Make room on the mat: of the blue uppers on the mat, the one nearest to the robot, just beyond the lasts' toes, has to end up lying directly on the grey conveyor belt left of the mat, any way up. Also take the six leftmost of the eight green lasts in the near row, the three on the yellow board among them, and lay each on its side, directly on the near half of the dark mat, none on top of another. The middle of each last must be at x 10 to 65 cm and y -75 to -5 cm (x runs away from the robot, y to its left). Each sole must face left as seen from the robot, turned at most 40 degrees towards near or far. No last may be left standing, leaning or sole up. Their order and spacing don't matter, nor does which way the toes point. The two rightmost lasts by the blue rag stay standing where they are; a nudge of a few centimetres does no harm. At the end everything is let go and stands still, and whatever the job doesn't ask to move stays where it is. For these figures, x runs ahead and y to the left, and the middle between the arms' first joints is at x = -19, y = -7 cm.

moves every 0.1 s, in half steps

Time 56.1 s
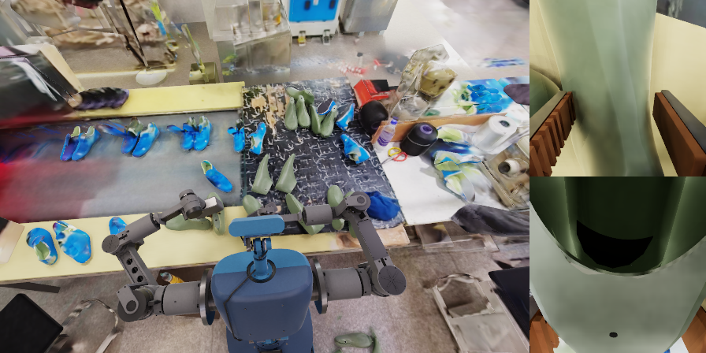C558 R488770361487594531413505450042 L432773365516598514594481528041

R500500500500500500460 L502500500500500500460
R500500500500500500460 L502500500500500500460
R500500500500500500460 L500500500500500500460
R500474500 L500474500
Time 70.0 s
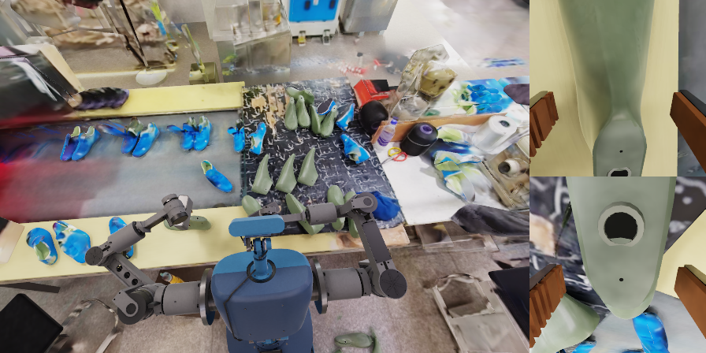C558 R489765359487594532413505450058 L402767357492599514506486599060

R493520509 L498520502
R495520510 L498522502
R495522510 L496522504
R495522510 L496522504
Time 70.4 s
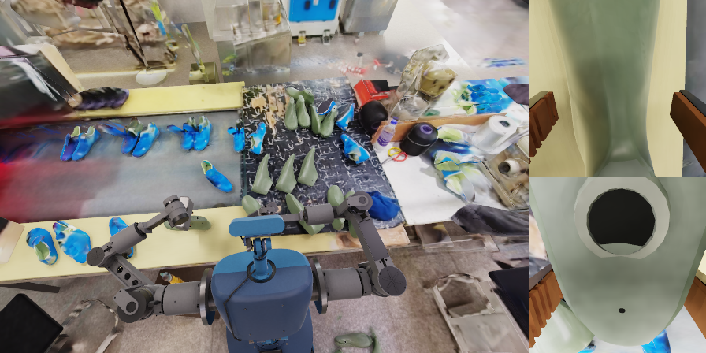C558 R488770362487594532413505450058 L402772358492599514506486599060

R498512506500500500460 L498512502500500500460
R500502500500500500460 L500502500500500500460
R500500500500500500460 L500500500500500500461
R500500500500500500460 L500500500500500500460
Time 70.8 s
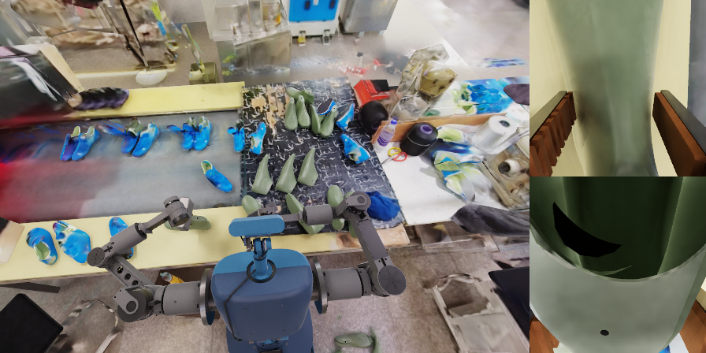C558 R488770362487594532414505450042 L401773358492599514506486599040

R500500500500500500460 L500500500500500500460
R500476500 L500474500
R500450500 L500450500
R522430520 L540442503502516500490
